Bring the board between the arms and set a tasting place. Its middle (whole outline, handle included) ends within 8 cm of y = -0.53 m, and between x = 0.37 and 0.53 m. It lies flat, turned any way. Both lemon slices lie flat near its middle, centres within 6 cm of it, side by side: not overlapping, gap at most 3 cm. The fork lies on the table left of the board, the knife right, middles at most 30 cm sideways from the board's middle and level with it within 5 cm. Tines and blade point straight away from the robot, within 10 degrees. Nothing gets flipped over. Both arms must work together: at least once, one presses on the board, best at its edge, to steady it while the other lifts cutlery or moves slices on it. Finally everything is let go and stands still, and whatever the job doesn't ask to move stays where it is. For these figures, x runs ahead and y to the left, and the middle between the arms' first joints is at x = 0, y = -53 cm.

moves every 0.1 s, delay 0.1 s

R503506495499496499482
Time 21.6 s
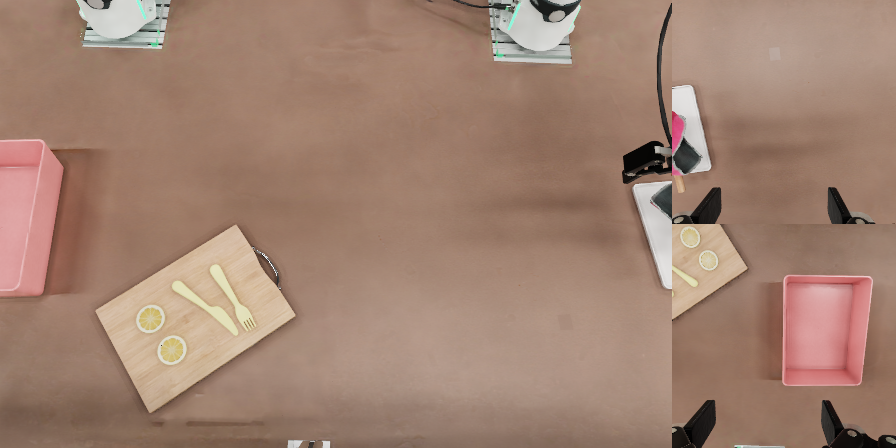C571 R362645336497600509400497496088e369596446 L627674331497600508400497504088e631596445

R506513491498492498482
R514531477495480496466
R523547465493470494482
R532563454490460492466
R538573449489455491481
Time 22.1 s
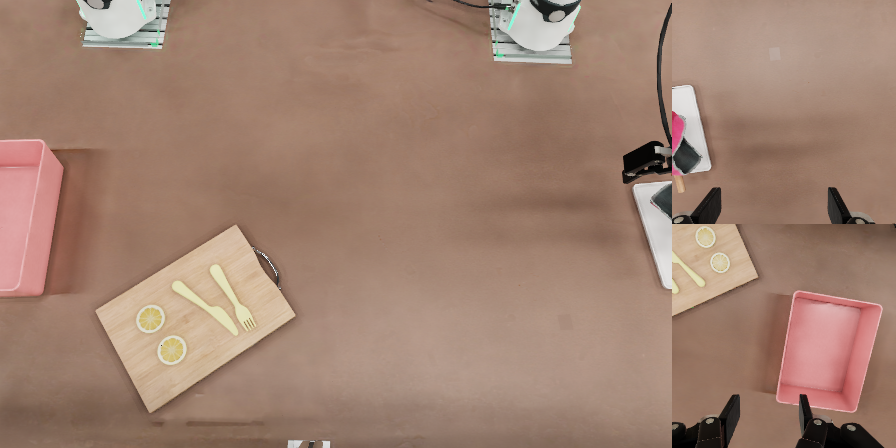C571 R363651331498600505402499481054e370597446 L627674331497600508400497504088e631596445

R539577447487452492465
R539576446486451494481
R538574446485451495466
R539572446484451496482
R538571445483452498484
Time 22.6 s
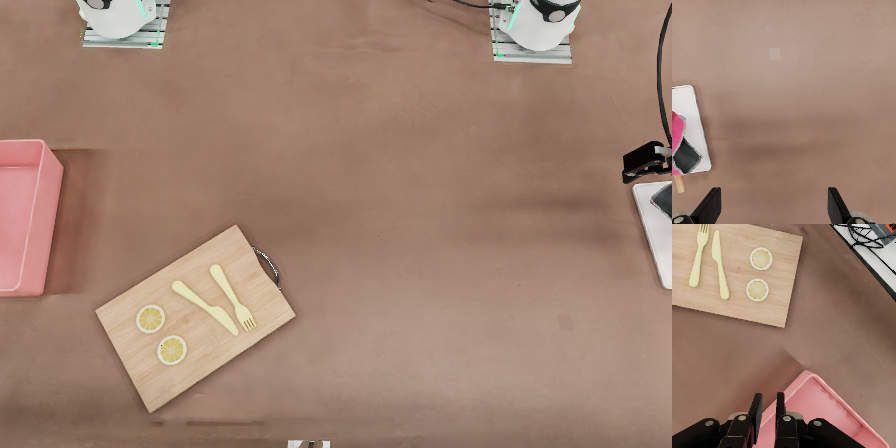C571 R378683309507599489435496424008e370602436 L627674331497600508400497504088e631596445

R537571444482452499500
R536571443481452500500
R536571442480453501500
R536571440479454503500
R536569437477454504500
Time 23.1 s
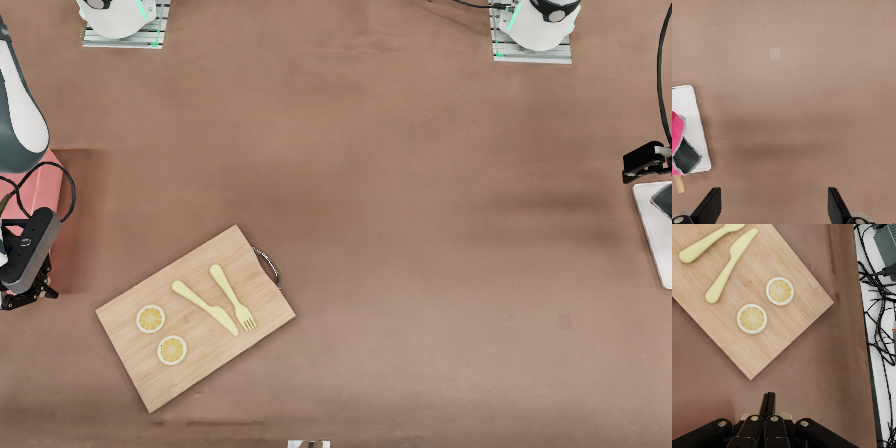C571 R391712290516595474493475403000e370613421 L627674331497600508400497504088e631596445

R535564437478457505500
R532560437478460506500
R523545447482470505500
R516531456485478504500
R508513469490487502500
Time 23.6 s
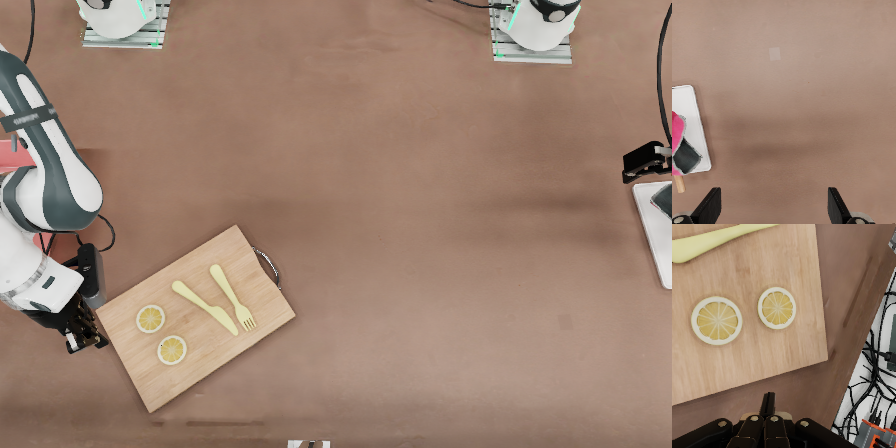C571 R403738274526589463541455421000e368632405 L627674331497600508400497504088e631596445

R503499478494493501500
R501491485496496500500
R501489489497498500500
R501491493
R501494495
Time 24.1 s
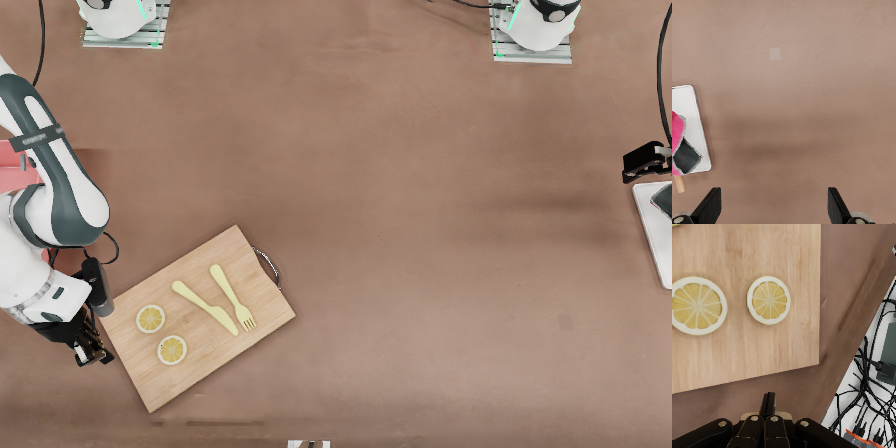C571 R404740268527587459548451427000e368639402 L627674331497600508400497504088e631596445

R501496496
R500498497
hold
R501502499
R501502500
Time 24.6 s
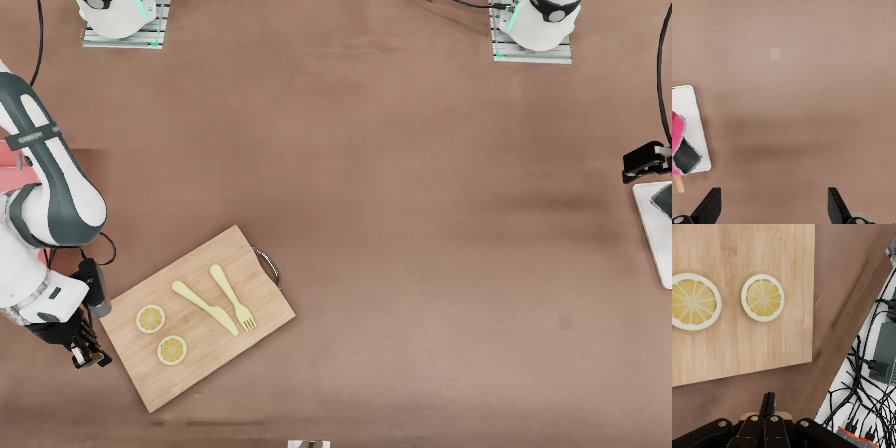C571 R404739267527587458548450428000e367639402 L627674331497600508400497504088e631596445

R501502500
hold
hold
hold
hold
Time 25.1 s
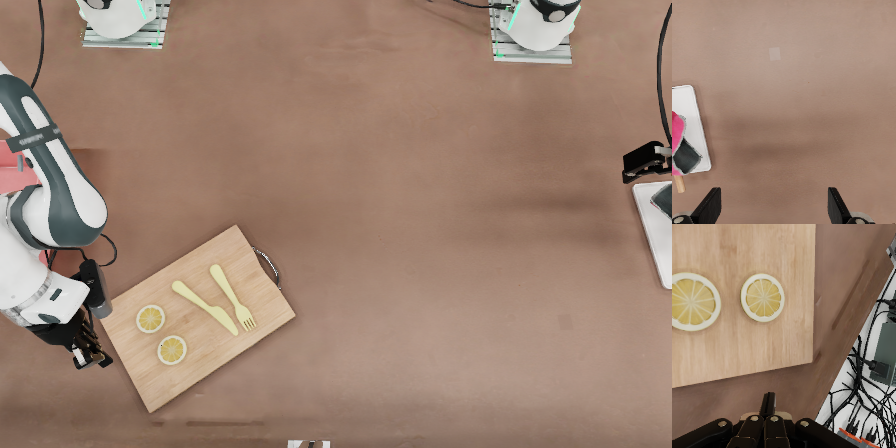C571 R404739267528587458548450428000e367640402 L627674331497600508400497504088e631596445

R500506494
R499513488
R498529476500499500500
R498544465
R499545467
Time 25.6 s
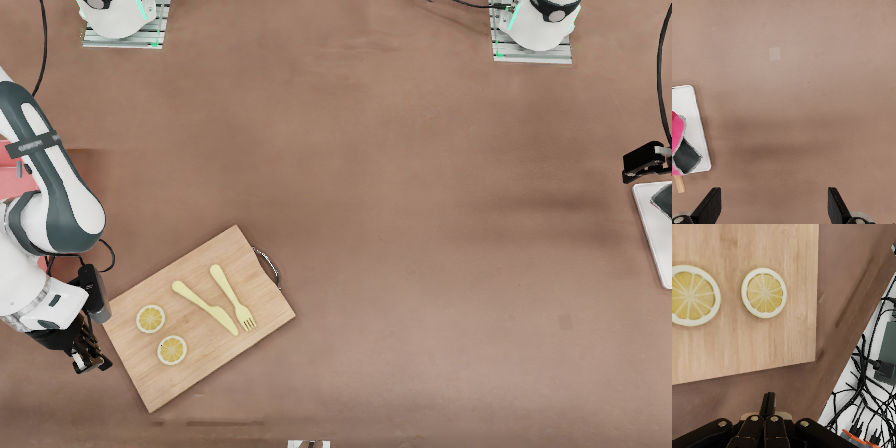C571 R403743265528587460549451428000e367645400 L627674331497600508400497504088e631596445

R501541472
R503534481
R505527488
R506516493
R506508496
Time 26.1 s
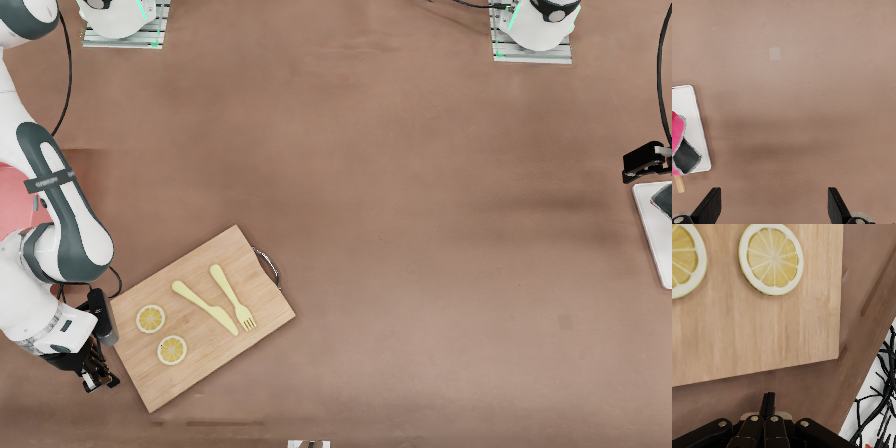C571 R402758258529587460548451428000e368662396 L627674331497600508400497504088e631596445

R508504500
R509503503
R512500506
R513498510
R518498510500499502500
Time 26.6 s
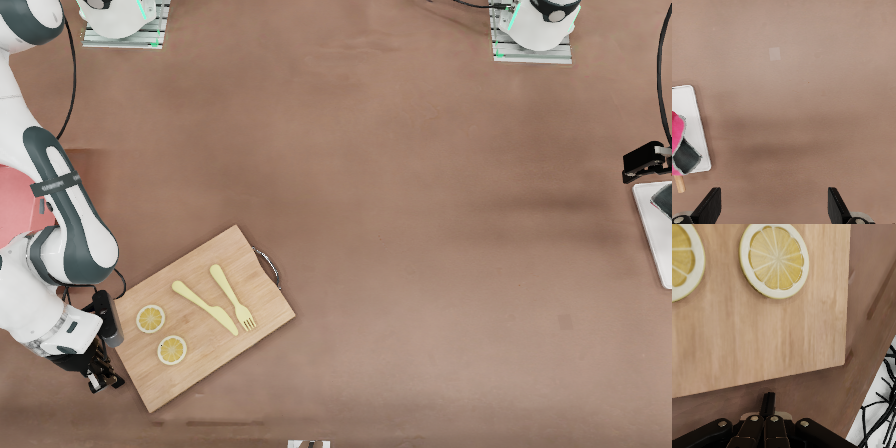C571 R403760258529587460549451428000e369665395 L627674331497600508400497504088e631596445

R521498511501498502500
R525496512502498503500
R527497513503497503500
R531497517504497503500
R539498521505496503500
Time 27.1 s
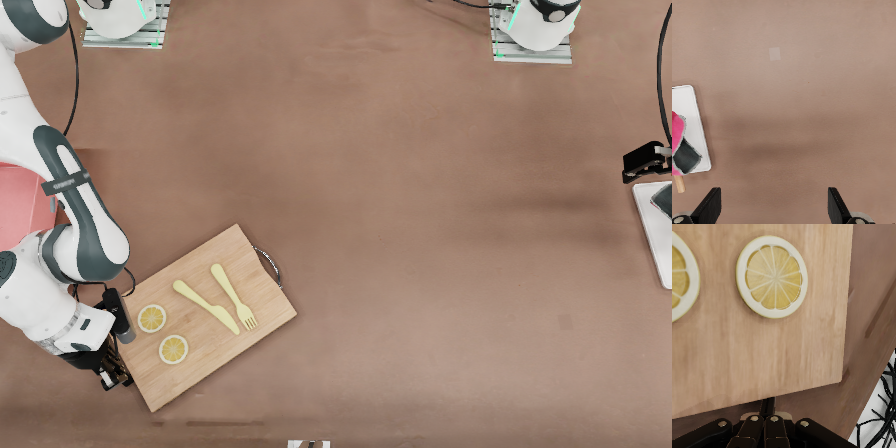C571 R408760259529587461552451430000e372664395 L627674331497600508400497504088e631596445

R548499526507496504500
R553499530508495504500
R554499533508495505500 L495503501500500500489
R553498534508495505500 L490507502500500500488
R550498534508495506500 L476517506499500500477
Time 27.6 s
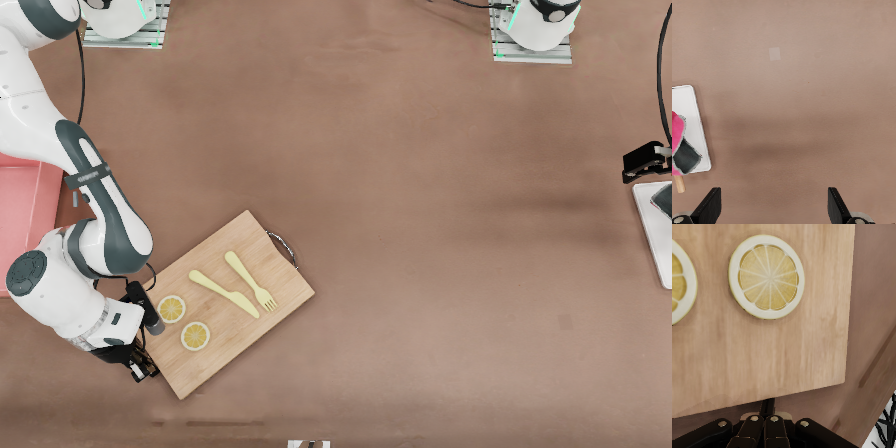C571 R421761264528590467559456432000e377663396 L627674331497600508400497504082e631596445

R548498535508495506500 L463527509499499500487
R546498536507495506500 L451536513498499499477
R545498537507495506500 L444540517498499499487
R545498538507496506500 L442541520498499499477
R544498539507496506500 L443541521498499499487
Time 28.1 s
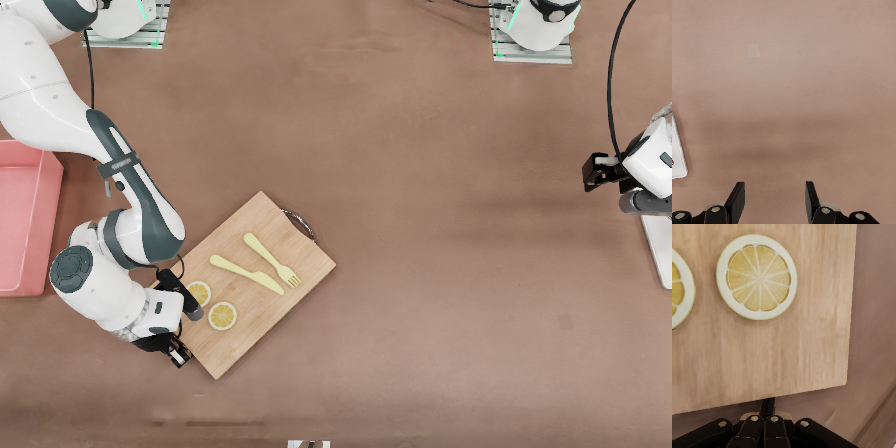C571 R435761271526593473566463435000e383661397 L614684333497600508400497504054e629596445

R544498541507496506500 L445540521497499499477
R544498541507495506500 L446539520497499499486
R542497542507495507500 L447539519497499499488
R541497543507496507500 L447540518
R541497543507496507500 L447541516
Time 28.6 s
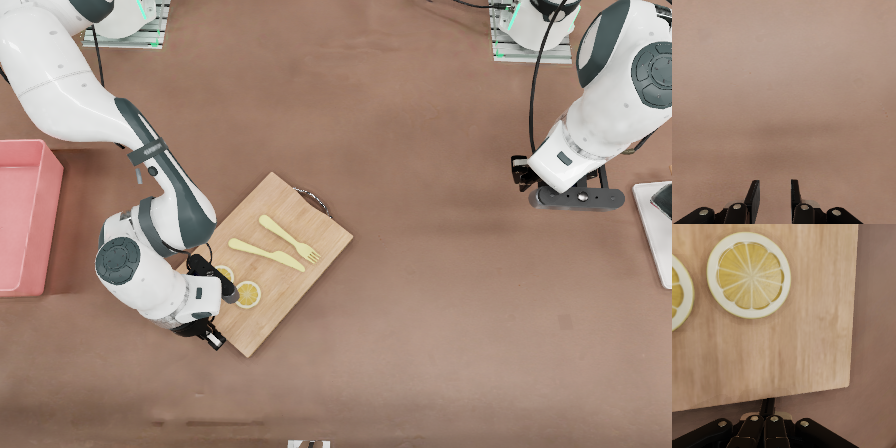C571 R451761282522596481574471439000e391660398 L589700340498600506400497504029e625596445

R541497543506496507500 L447543514498499499500
R540497543506496507500 L447543513497499498500
R539496543506496507500 L448543512497499498500
R538496544506496507500 L447543512497499498500
R538496544505496507500 L447542512497499498500
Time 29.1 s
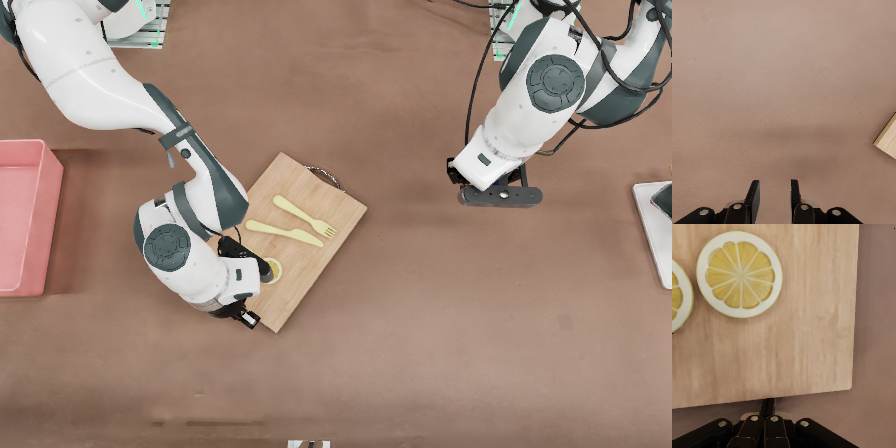C571 R464761293517598488580479444000e398658401 L568716346497600504400497503029e619599440

R538496544505496507500 L447542512497499497500
R538495544505496507500 L447542511497500497500
R537495545505496507500 L448539509497500498500
R537496544504496507500 L449537506
R534496543503496505500 L461528502
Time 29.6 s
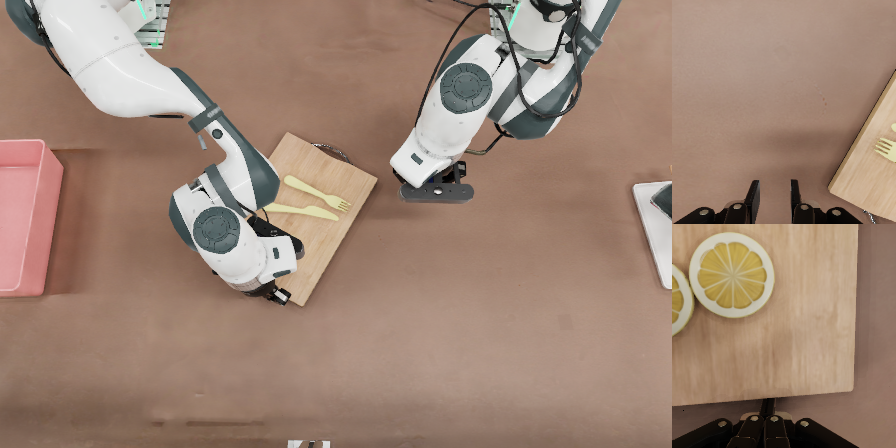C571 R474761303512599494585487449000e404657403 L549730353499600502400499502029e612604433

R532497541502497504500 L471520498
R511495518502500503500 L484510495
R491494497502503503500 L493503493
R485494493502504502500 L498499493
R489494492501504501500 L500498494497499499500
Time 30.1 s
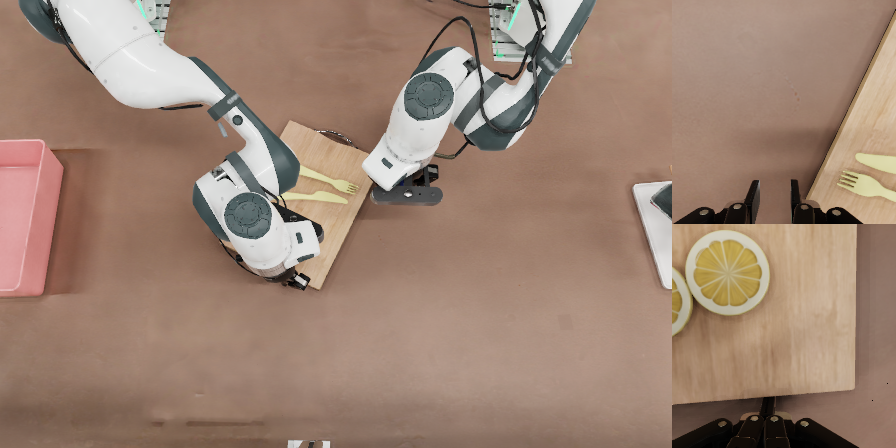C571 R482761311508600496588491453000e408657406 L538739355499600502400499502029e607609428

R496497496 L500498494497499498500
R502500500 L500499496
R505500502 L499499498
R505500502
R506499502
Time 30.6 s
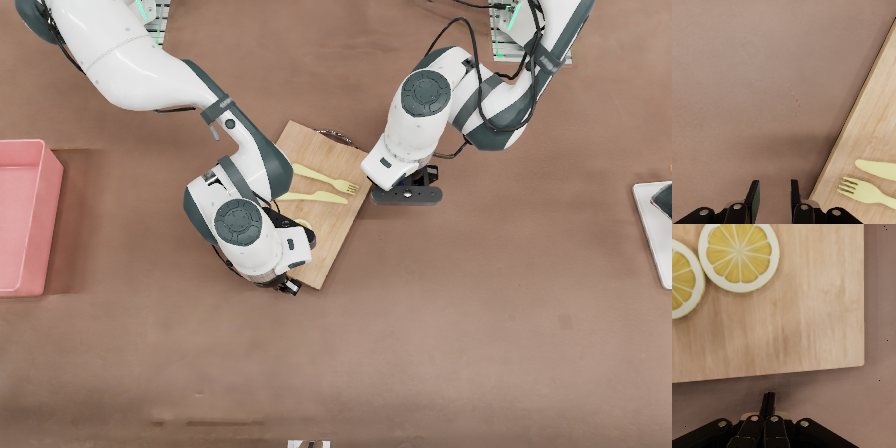C571 R478760308507600497587492451000e407657405 L538738353500600500400500502029e607609428

R505499502
R503499501
R501500501
hold
hold
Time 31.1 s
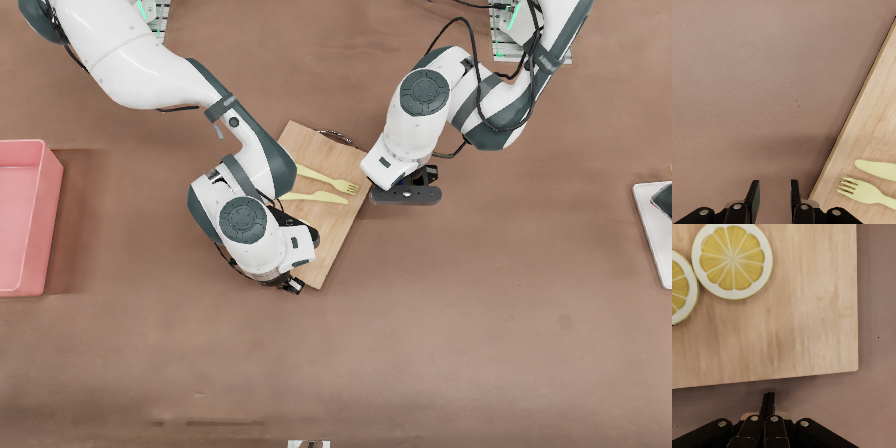C571 R480759309507600496587492451000e408658405 L538738353500600500400500502029e606609428

hold
hold
hold
hold
R501492500 L506501502501501500530
R501484500 L512501504501501500530
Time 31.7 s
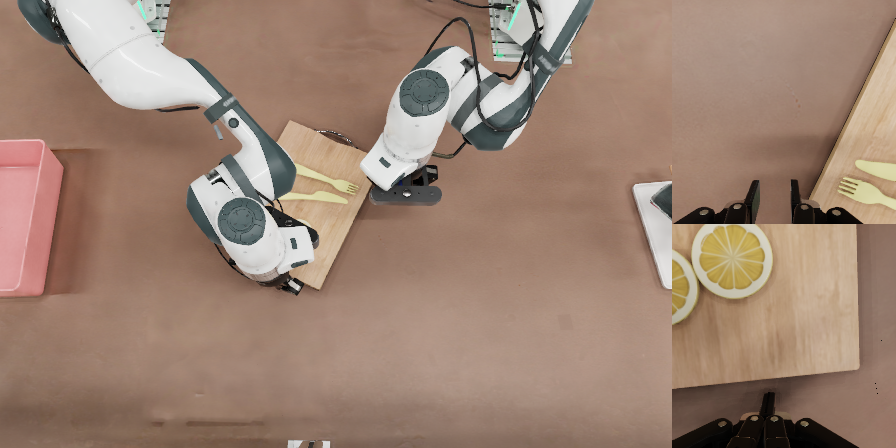C571 R479759309507600497586492450000e408657405 L538738353500600500400500502029e607609428

R501469502 L527502509501501501540
R500457506501502500500 L540503515501501501540
R502460521502510501514 L542502518501501501532
R503468536503517501506 L540498519501501502519
R505482560504529502513 L527494517500501502506
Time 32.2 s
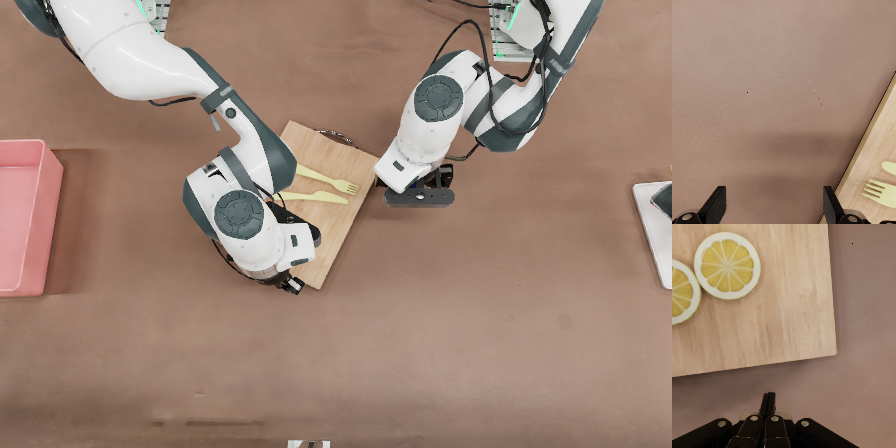C571 R481750308508600496583491445007e408653407 L546741354502600501400502501084e608608428

R505493579505537503500 L516492514
R504497589504543503516 L508492512
R500497594503546504508 L505493511
R496495593503547504516 L504494510
R493493592502547504508 L504495510
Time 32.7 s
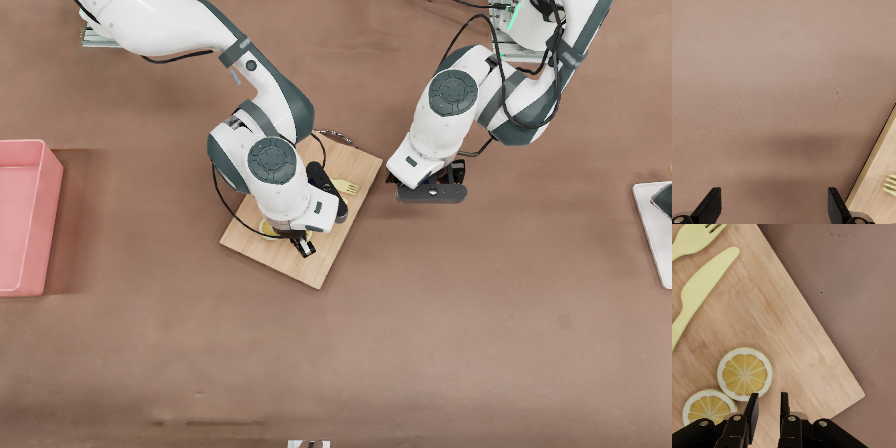C571 R489749333504600499546497411022e411636415 L551741356502600500400502501087e611606431

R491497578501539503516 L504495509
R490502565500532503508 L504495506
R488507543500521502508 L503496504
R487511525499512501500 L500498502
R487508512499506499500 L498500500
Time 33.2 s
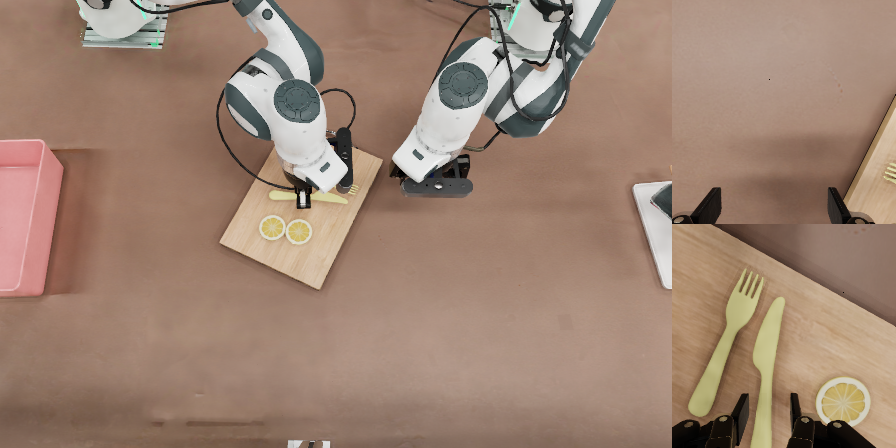C571 R491749356499600501504501400039e413624426 L552739358500600500400500502087e612604433

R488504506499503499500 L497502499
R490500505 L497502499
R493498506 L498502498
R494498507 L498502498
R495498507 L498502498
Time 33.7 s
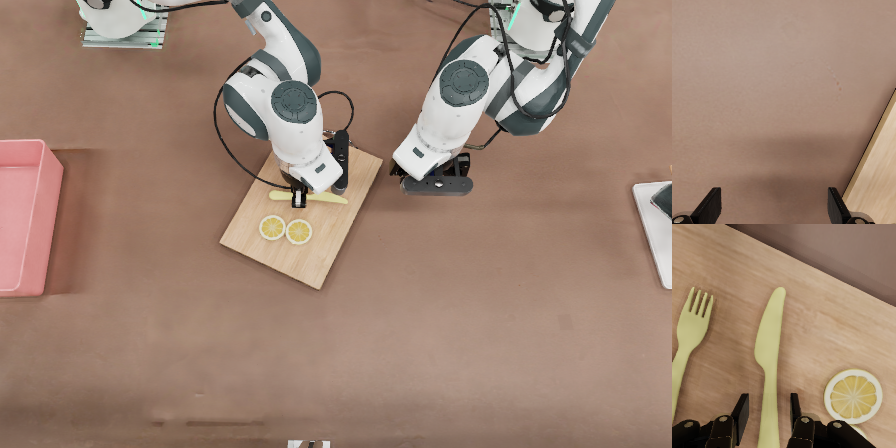C571 R489752358499600501499501400039e414624427 L552739359500600500400500502087e612604434

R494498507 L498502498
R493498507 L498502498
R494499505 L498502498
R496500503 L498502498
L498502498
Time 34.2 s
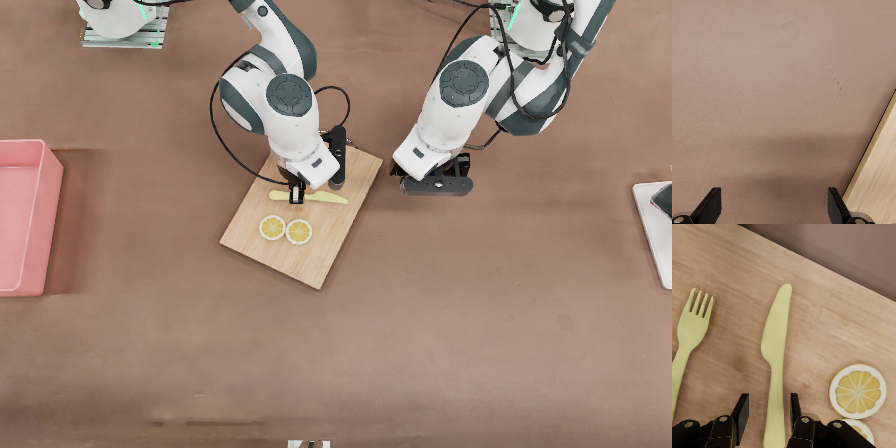C571 R488751359500600500499500400039e413622428 L552739359500600500400500502087e612604433

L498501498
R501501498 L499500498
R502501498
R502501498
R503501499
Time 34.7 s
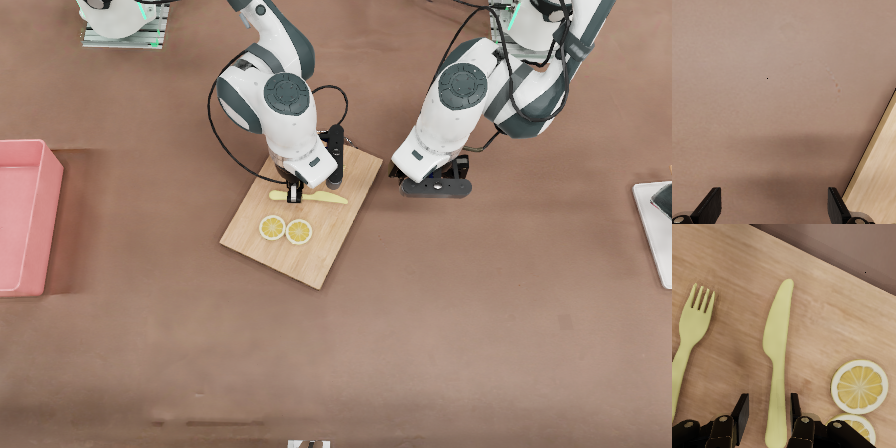C571 R487751360500600500499500400039e412621428 L552740358499600500400499502087e612604433

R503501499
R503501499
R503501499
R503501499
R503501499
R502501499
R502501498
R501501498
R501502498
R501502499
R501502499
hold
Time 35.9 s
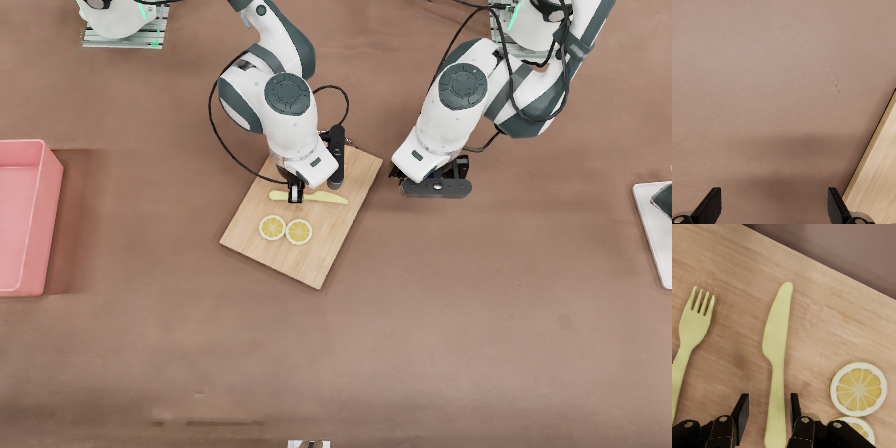C571 R488751359500600500499500400039e412622428 L551740358499600500400499502087e612604433

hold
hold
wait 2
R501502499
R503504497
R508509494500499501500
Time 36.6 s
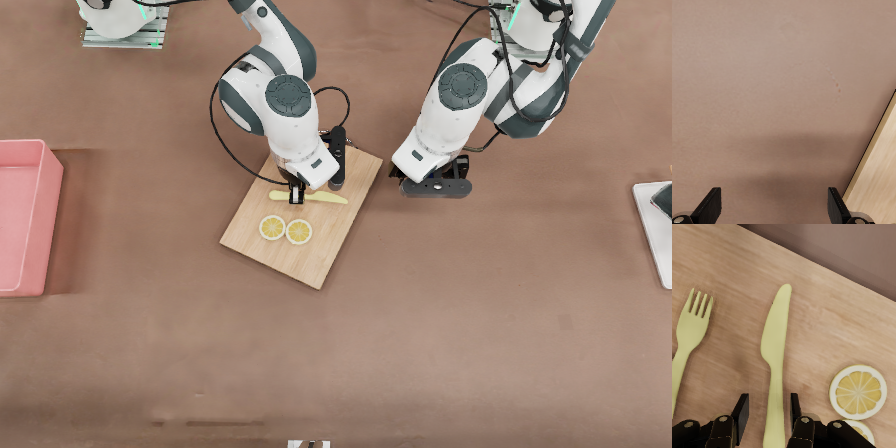C571 R488751359500600500499500400039e413623427 L552740358500600501400500502087e612604433

R512512491
R511514492
R508515494
R503513497
R501510498
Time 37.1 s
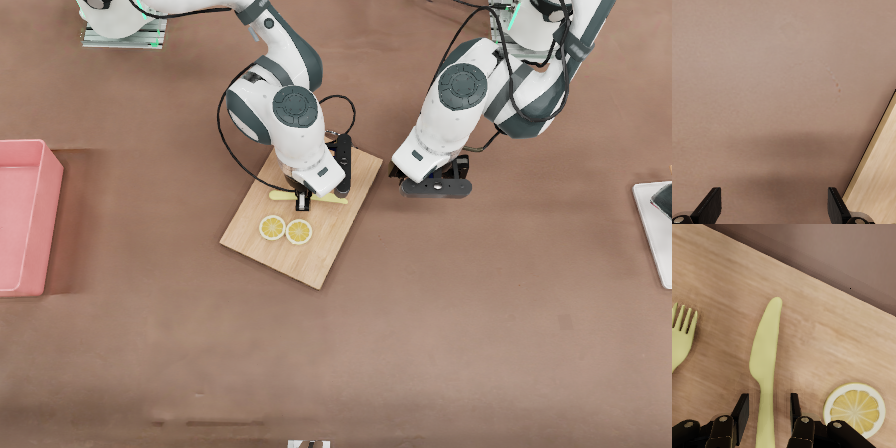C571 R492755357501600501499501400039e415627425 L552740358500600501400500502087e612604433

R500506499
R500504499
R499503499
R499504500
R499505500
R499506500
R499507500499498501492
R499508500499498501492
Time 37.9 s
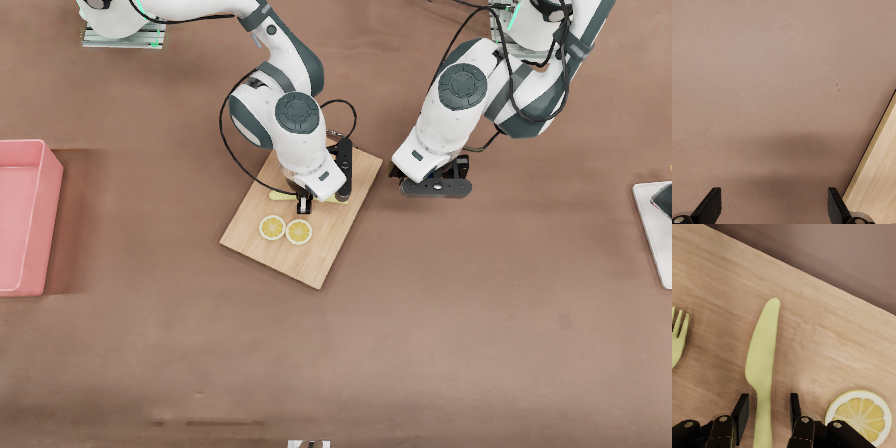C571 R492758357501600501498501400038e416629424 L552740358500600501400500502087e612604433

R499509500499498501487
R498511501499498502495
R498512501499498502491
R498513501499498502495
R498512501499498502474
